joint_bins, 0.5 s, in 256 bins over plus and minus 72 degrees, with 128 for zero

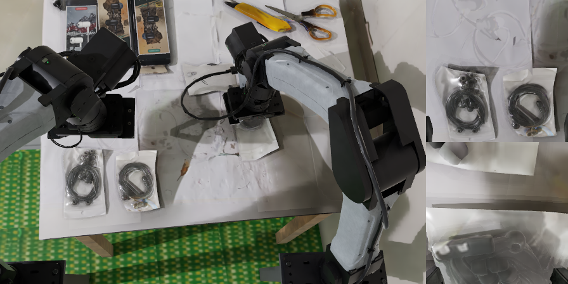R joints 24 117 77 -51 0 14, 330 -162 14, -1 -1 -100, 18 -98 0, 68. L joints -38 93 78 -68 -5 -37, 259 130 151, 16 0 -99, -1 -100 0, 89. Camera 2 -5 849, 31 -9 -95, -3 -100 8

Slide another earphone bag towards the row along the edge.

132 116 127 116 128 136 163 128 128 128 128 128 128 234
